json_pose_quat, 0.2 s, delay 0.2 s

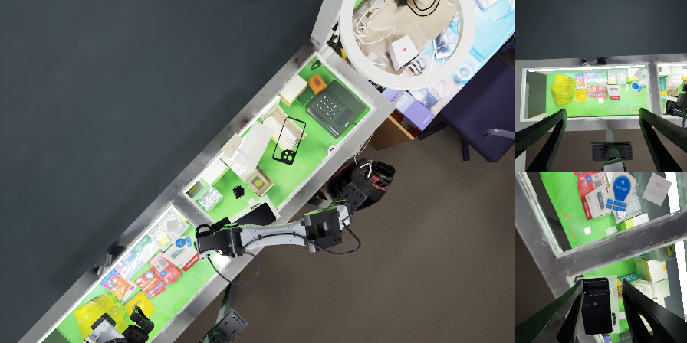R 244 30 82, 9 23 -97, 95 -31 1, 56. L 276 350 311, 50 0 -87, -3 -100 -1, 98. Camera 269 -172 1321, 3 -3 -100, -72 -69 0
{"right": {"position": [0.244, 0.030, 0.082], "rotation": [0.068, -0.804, -0.582, -0.106], "gripper": 0.056}, "left": {"position": [0.276, 0.350, 0.311], "rotation": [0.002, -0.966, 0.014, -0.257], "gripper": 0.098}}

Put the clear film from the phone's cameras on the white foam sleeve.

{"right": {"position": [0.218, -0.010, 0.067], "rotation": [0.054, -0.784, -0.615, -0.063]}}
